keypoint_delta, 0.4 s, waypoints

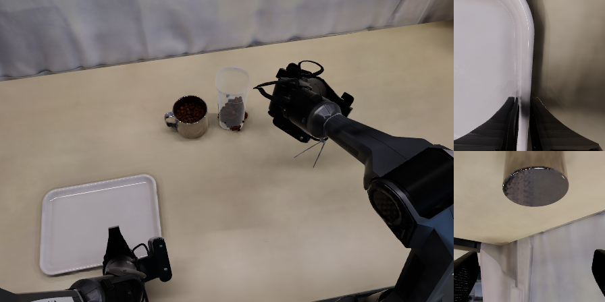R 203 650 485, 45 66 60, -79 -1 61, 99. L -225 796 151, -30 87 38, 17 44 -88, 9. Camera 819, 0 89 46, 100 0 0

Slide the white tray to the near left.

R500500500503500497496500503 L507497502510499510512507494
